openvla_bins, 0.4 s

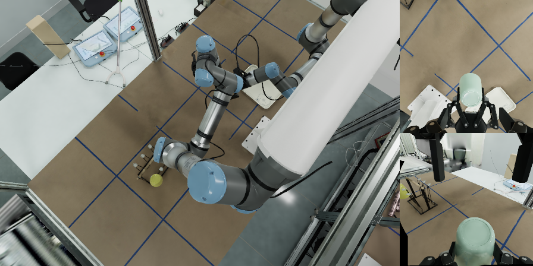R 125 -243 1323, -79 24 57, -8 -96 28, 69. L 99 -276 1211, 26 27 93, -9 -95 30, 88. Camera 1463, 0 -29 -96

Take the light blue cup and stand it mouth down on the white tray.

176 125 196 126 135 141 84 128 128 127 128 128 128 254
